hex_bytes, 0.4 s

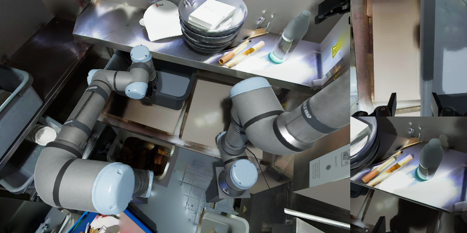R 412 328 463, -2 89 46, 100 2 0, 88. L -128 817 592, 3 99 15, 31 -15 94, 50. Camera 1067, -1 88 48, 100 1 0

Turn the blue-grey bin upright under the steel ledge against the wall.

8008008008008008000007FD7657DE8008008006DC
